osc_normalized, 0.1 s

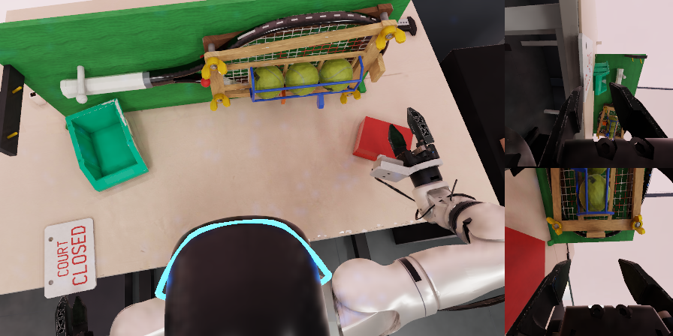R 300 -326 140, 99 14 2, -2 -2 100, 69. L 38 361 25, 97 22 -13, 13 3 99, 34. Camera 59 -4 692, 31 -4 -95, -11 -99 0

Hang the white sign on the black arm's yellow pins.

[0.000, 0.000, 0.000, 0.000, 0.000, 0.000, -0.72, 0.002, 0.001, -0.022, 0.000, 0.004, -0.003, 0.18]
